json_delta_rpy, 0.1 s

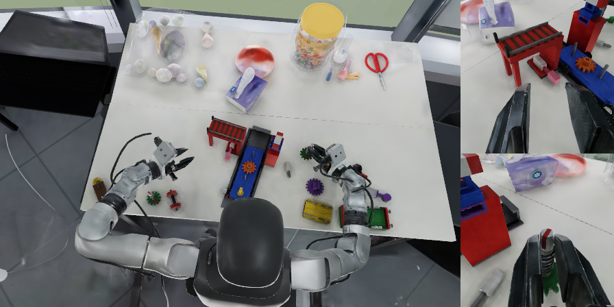R 380 -200 99, 74 62 -26, 65 -76 0, 10. L 295 177 159, 63 -68 -38, -74 -67 0, 28. Camera -41 37 993, 39 2 -92, 9 -100 2

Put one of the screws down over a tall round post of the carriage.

{"right": {"grip": 0.00}, "left": {"grip": 0.33}}
